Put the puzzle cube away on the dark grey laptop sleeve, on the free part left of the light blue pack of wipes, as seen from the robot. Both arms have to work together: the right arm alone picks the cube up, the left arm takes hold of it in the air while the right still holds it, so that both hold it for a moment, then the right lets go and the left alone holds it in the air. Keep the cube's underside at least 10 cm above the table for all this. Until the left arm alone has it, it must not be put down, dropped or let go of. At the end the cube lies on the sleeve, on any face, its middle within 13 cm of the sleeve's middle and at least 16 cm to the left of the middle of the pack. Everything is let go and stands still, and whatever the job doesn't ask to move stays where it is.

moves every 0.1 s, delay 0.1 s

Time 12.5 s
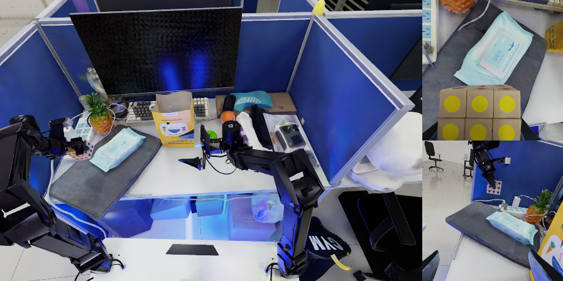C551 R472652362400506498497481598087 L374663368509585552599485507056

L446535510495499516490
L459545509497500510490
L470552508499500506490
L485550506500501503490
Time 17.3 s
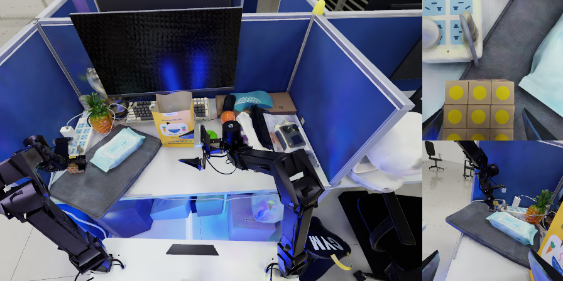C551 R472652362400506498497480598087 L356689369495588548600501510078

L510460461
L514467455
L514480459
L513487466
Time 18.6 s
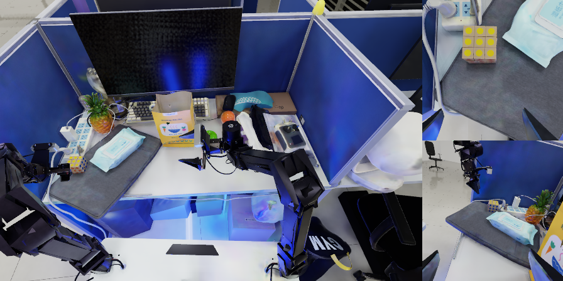C551 R472652362400506498497480598087 L360673349495587548600501509078

hold
hold
hold
hold
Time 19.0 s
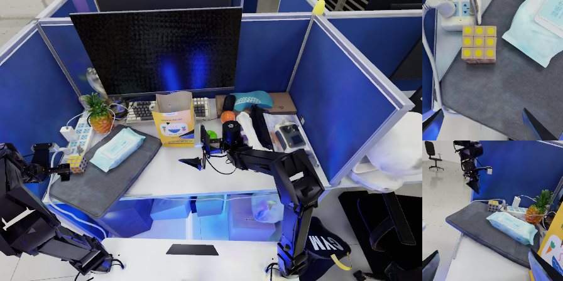C551 R472652362400506498497480598087 L360674349495587548600501509078

hold
hold
hold
hold
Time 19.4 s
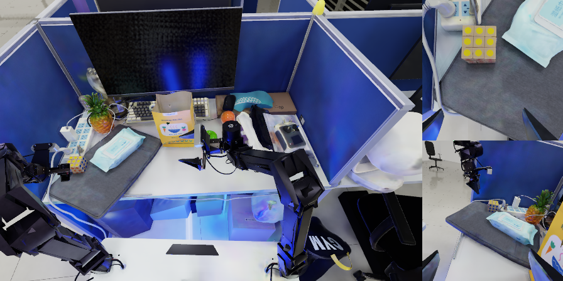C551 R472652362400506498497480598087 L360674349495587548600500509078

hold
hold
hold
hold
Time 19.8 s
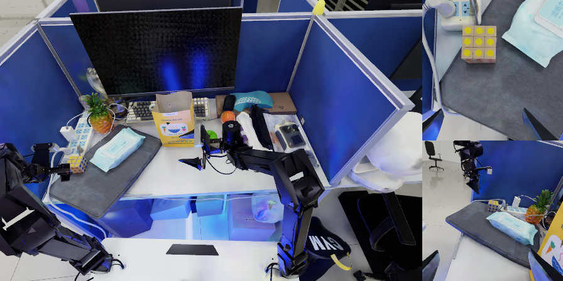C551 R472652362400506498497480598087 L360674349495587548600500509078

done
